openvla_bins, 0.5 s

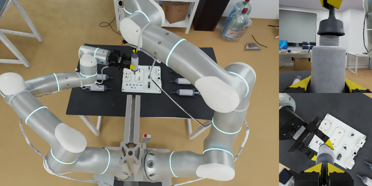R -27 -245 909, -4 49 87, 88 -39 26, 6. L -30 -187 1014, 98 19 -7, -20 85 -49, 43. Camera 1034, 3 -49 -87

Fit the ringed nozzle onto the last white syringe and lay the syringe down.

125 127 136 128 128 128 0 128 128 128 128 128 128 84
